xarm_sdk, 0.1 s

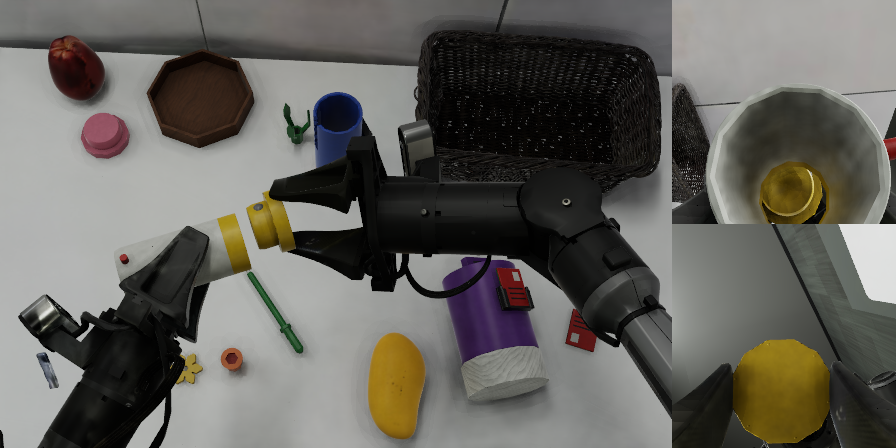R 299 42 333, 5 97 -24, -45 -19 -87, 51. L 256 118 338, 93 -36 5, -7 -4 100, 48. Camera 16 -16 951, 41 3 -91, 7 -100 0
right.set_servo_cartesian([298.9, 41.9, 333.2, -105.7, 25.1, -10.0])
right.set_gripper_position(438)
left.set_servo_cartesian([256.5, 117.6, 338.1, 87.0, -3.7, 69.0])
left.set_gripper_position(405)

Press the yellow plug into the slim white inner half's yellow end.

right.set_servo_cartesian([295.2, 41.9, 339.3, -104.9, 25.1, -8.9])
right.set_gripper_position(339)
left.set_servo_cartesian([256.7, 120.5, 341.4, 85.7, -4.4, 69.5])
left.set_gripper_position(311)
